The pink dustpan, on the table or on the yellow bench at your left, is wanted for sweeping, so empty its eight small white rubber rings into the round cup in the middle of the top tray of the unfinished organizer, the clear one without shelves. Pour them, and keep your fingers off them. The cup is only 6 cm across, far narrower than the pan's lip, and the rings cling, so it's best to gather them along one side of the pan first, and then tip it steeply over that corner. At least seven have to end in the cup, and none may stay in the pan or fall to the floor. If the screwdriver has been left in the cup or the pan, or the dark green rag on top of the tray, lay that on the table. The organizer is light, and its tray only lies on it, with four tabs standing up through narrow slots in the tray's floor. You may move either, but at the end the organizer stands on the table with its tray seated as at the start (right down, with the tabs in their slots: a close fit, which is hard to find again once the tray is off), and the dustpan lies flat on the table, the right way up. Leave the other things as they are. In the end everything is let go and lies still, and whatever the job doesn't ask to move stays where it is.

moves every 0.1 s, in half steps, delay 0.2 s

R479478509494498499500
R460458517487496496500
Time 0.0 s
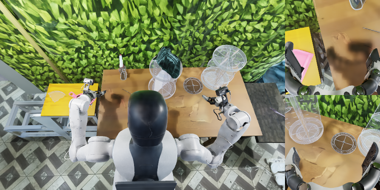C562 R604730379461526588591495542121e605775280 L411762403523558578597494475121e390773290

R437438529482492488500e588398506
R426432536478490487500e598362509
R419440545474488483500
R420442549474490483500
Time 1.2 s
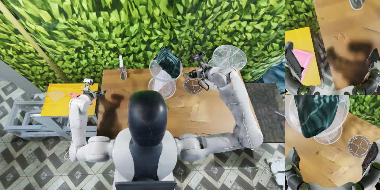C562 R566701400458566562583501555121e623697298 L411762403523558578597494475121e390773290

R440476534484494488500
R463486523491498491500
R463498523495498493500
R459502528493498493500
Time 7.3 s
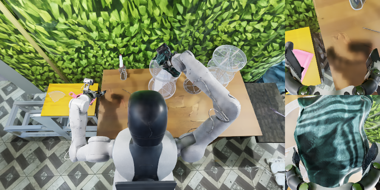C562 R536712426483577562578472556121e592671322 L411762403523558578597494475121e390773290

R500500500
R500500500
hold
hold
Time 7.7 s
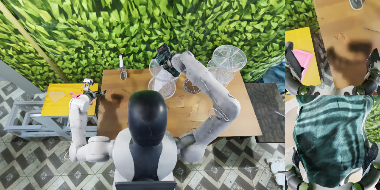C562 R537713427483577562578472556121e592671322 L411762403523558578597494475121e390773290

hold
R498502500500500500460
R498502500500500500460
R498502498500500500460
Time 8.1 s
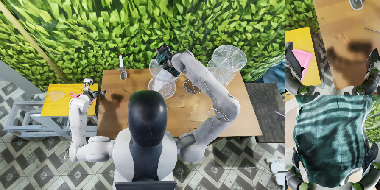C562 R537713427483577562578472556116e592671322 L411762403523558578597494475121e390773290

R500502498500500500460
R500504498500500500460
R500504498500500500460
R500506498498498500460
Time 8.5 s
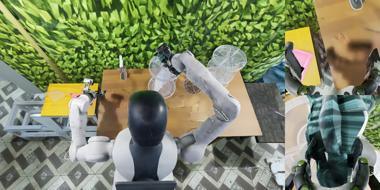C562 R537712427483576563578472556079e592671322 L411762403523558578597494475121e390773290

R499506496498498498460
R499508496498500498460
R501506496
R501504494
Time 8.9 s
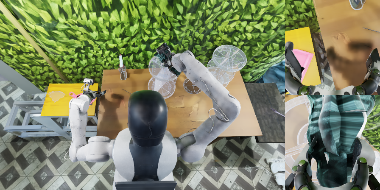C562 R537712427483576563578472556076e592671322 L411762403523558578597494475121e390773290

R501502492
R501500492
R501498492
R501496492
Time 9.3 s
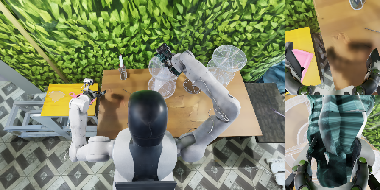C562 R537712427483576562578472556075e592671322 L411762403523558578597494475121e390773290

R501496494
R501494496
R503494496
R503492496
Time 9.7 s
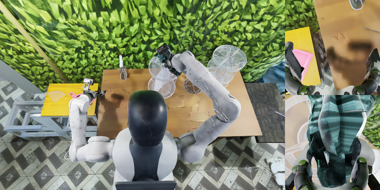C562 R537712426483577562578472556075e593670321 L411762403523558578597494475121e390773290

R501492496
R501492496
R502494498
R502494500
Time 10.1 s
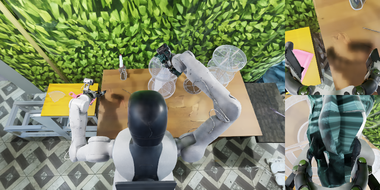C562 R537711425483577562578472556074e593670321 L411762403523558578597494475121e390773290

R500496500
R500496500
R500496500
hold
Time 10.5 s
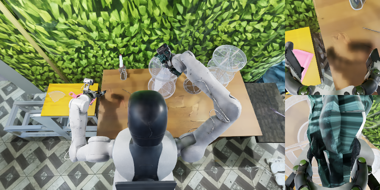C562 R537711425483577562578472556073e593670321 L411762403523558578597494475121e390773290

hold
hold
R502502500500500500460
R502502500500500500460
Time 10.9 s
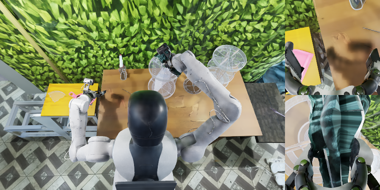C562 R537710425483577562578472556070e593670320 L411762403523558578597494475121e390773290

R502502500500500500460
R500504500500500500460
R500504500500500500460
R500504498500500500460
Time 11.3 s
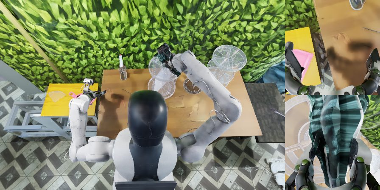C562 R537710425483576562578472556065e593670320 L411762403523558578597494475121e390773290

R500506498498500498460
R499512496496498499460
R497512496496498499460
R499512496498500498460
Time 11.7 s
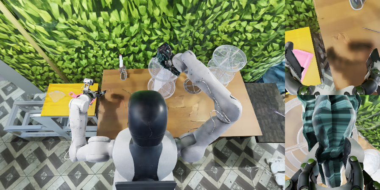C562 R537709425483575563578471555042e593670320 L411762403523558578597494475121e390773290

R499512496498500498460
R497512496
R499512496
R499512496
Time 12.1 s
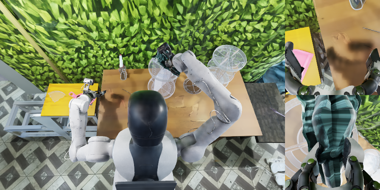C562 R537709425483575563578471555041e593670320 L411762403523558578597494475121e390773290

R499512496
R499512496
R499512496
R499512496
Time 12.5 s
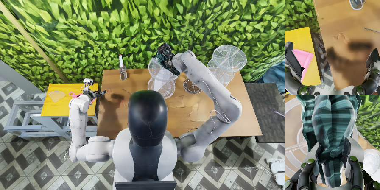C562 R537709425483575563578471555041e593670320 L411762403523558578597494475121e390773290

R499512496
R499512496
R499512496
R499512496
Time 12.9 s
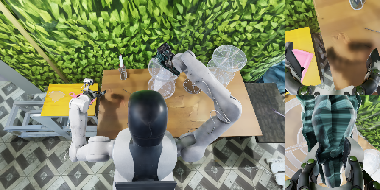C562 R537709425483575564578471555041e593670320 L411762403523558578597494475121e390773290

R499512496
R499512496
R499512496
R499512496
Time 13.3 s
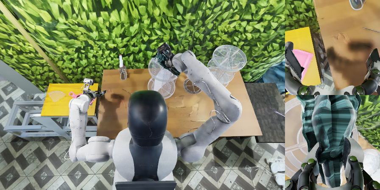C562 R537709425483575564578471555041e593670320 L411762403523558578597494475121e390773290

R499512496
R499512496
R499512496
R499512496
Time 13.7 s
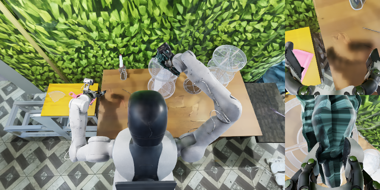C562 R537709425483575564578471555041e593670320 L411762403523558578597494475121e390773290

R499512496
R499512496
R499512496
R499512496
R499512496
R499512496
R499512496
R499512496
R499512496
R499512496
R499512496
R499512496
R499512496
R499512496
R499512496
R499512496
R499512496
R499514496
R499514496
R499514496
R499514496
R499514496
R499516496
R499516496
R499516496
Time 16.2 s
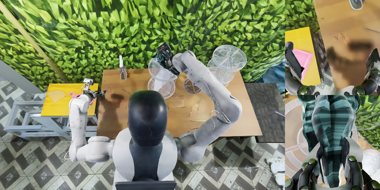C562 R537708425483575564578471555036e593670320 L411762403523558578597494475121e390773290

R499516496
R499516496
R499516496
R499516496
R499516496
R499516496
R499516496
R499516496
R499516496
R499516496
R499516496
R499516496
R499516496
R499516496
R499516496
R499516496
R499516496
R499516496
R499516496
R499516496
R499516496
R499516496
R499516496
R499516496
R499516496
R497490490496498499490
R494462487496496501490
R479438462498488502490
R464422444501484506490
R459442435503482506490
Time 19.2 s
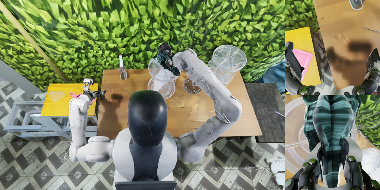C562 R536705422481577561577473558035e593669319 L411762403523558578597494475121e390773290

R464470438503482506490
R465486436501480506490
R479488460501488504490
R479498460501488504490
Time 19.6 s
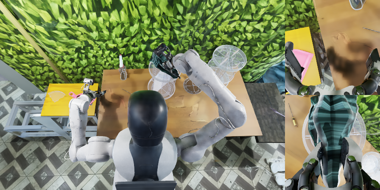C562 R529697410471576558570476567034e596668314 L411762403523558578597494475121e390773290

R469508448499482504490
R463510436499480504490
R479504462503488504490
R479512464500486502490
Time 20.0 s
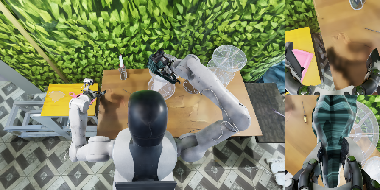C562 R523698400463576553563479575034e599670311 L411762403523558578597494475121e390773290

R472526455498482502490
R465532446499478504490
R479518464500486502490
R484528472498486500490
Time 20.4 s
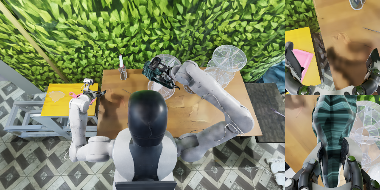C562 R517703391456576547554481582034e603672309 L411762403523558578597494475121e390773290

R481544466498482500490e521526509
R481558462496480501490e524530511
R487534476498486502490
R496540482498488500490
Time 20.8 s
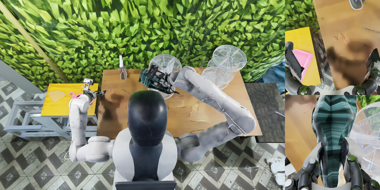C562 R513710384450577540544482588034e606676309 L411762403523558578597494475121e390773290

R499556480498486500490
R501572476496484499490
R500542484496490499490
R508542487496494501490
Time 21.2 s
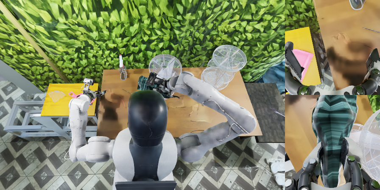C562 R512720379446577534534484592034e610680310 L411762403523558578597494475121e390773290

R516554486498492500490
R522570481498490498490
R513542488498494500490
R519540487498496500490
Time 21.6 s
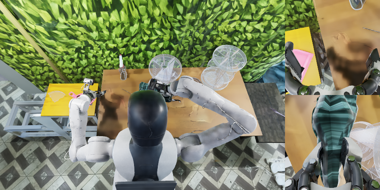C562 R514731376445579529528485595034e613685310 L411762403523558578597494475121e390773290

R528548486500494500490
R536562479498494500490
R522536487
R524534487
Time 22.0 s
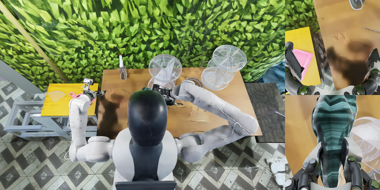C562 R519741373445579526524485596034e618692308 L411762403523558578597494475121e390773290

R535546487
R542556480498498502490
R524534487
R525534489
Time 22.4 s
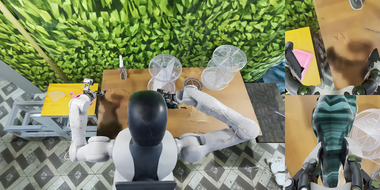C562 R526750370445579525523485596034e623701304 L411762403523558578597494475121e390773290

R537546487
R544556482
R525532489
R523534489
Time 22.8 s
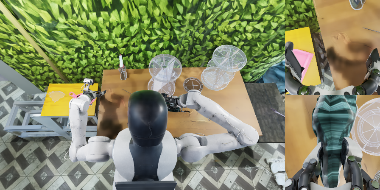C562 R533759367445580524522485597034e627713298 L411762403523558578597494475121e390773290

R535548489
R538558485
R523536491
R515536492501502504490
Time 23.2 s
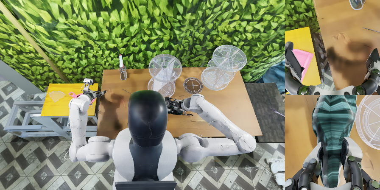C562 R539768365445580524522485597034e628725291 L411762403523558578597494475121e390773290

R519542493
R517544490
R513536494
R510524497
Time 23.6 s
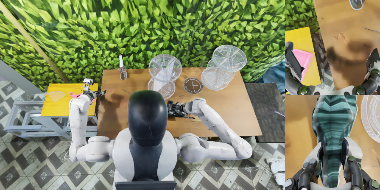C562 R544776363444579525522485596034e627735284 L411762403523558578597494475121e390773290

R506520497
R504520499
R504518499
R504518499
